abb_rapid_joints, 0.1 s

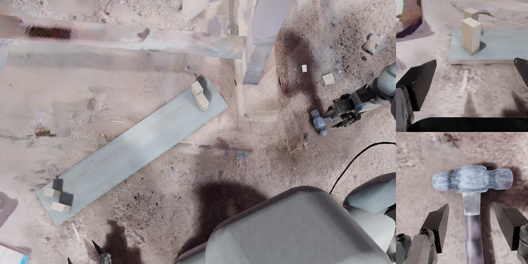R joints -64 37 9 52 -14 28 -57, 257 -494 36, 3 37 -93, 100 -8 0, 51. L joints 114 -69 -32 -85 -28 -34 -4, 210 404 133, 91 18 -37, 19 -98 0, 83. Camera 113 70 1455, 20 -9 -97, -43 -91 0
T_ROB_R: MoveAbsJ [-64.0,37.4,8.9,52.3,-14.0,28.3,-57.4], vmax, fine, tool0;
T_ROB_R: g_MoveTo 50.8;
T_ROB_L: MoveAbsJ [114.0,-68.9,-32.0,-85.4,-27.7,-33.8,-3.7], vmax, fine, tool0;
T_ROB_L: g_MoveTo 82.9;

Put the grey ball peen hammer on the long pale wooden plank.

T_ROB_R: MoveAbsJ [-62.8,38.8,8.2,50.3,-15.0,28.6,-56.7], vmax, fine, tool0;
T_ROB_R: g_MoveTo 50.4;
T_ROB_L: g_MoveTo 82.7;
